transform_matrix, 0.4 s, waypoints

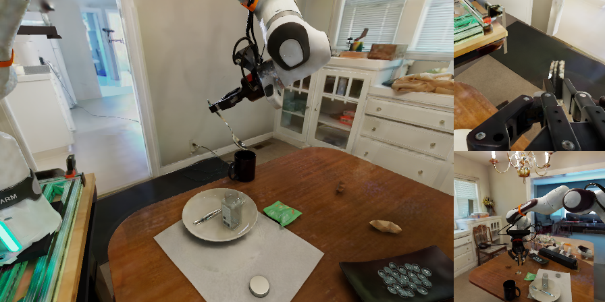R 514 118 289, -68 55 -49, 61 79 4, 16. Camera 285 -527 485, 34 82 -46, 92 -39 -2
matrix: -0.408 0.613 -0.677 0.514 0.274 0.789 0.550 0.118 0.871 0.038 -0.490 0.289; gripper: 0.016

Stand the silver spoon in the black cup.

matrix: -0.265 0.693 -0.671 0.553 0.242 0.721 0.649 0.146 0.933 0.009 -0.359 0.303; gripper: 0.000
